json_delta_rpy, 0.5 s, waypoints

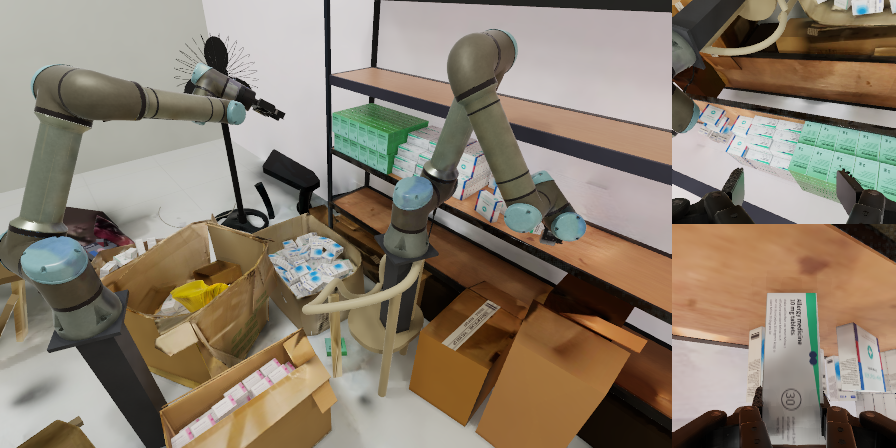R -103 -939 770, 69 -62 -37, 67 75 0, 41. L 498 -177 984, -17 -84 -52, 93 5 -37, 76. Camera -802 60 1399, 77 -27 -57, -33 -94 0

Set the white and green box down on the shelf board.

{"right": {"position": {"x": 0.0, "y": 0.0, "z": -6.0}, "rotation": {"roll": -0.1, "pitch": 0.1, "yaw": 0.1}, "grip": 0.01}, "left": {"position": {"x": 0.6, "y": 0.1, "z": 0.8}, "rotation": {"roll": 0.0, "pitch": 0.0, "yaw": 0.5}}}
